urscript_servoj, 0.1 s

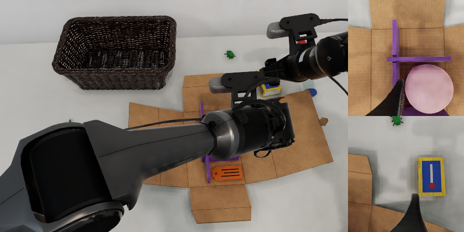R joints 14 104 -58 -4 20 6, 414 -209 97, 48 8 -88, 16 -99 -1, 62. L joints -65 128 -97 32 58 -83, 293 -89 77, 44 3 -90, 4 -100 -1, 86. Camera 6 11 625, 50 4 -86, -1 -100 -5
servoj([0.2517, 1.8198, -1.0189, -0.0625, 0.3449, 0.1085]) # right
rq_move(97) # right
servoj([-1.1258, 2.2343, -1.6849, 0.5666, 1.0139, -1.4484]) # left
rq_move(35) # left

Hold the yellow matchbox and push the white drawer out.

servoj([0.2571, 1.8360, -1.0301, -0.0784, 0.3412, 0.1098]) # right
rq_move(96) # right
servoj([-1.1315, 2.2041, -1.6981, 0.5479, 1.0502, -1.4304]) # left
rq_move(34) # left
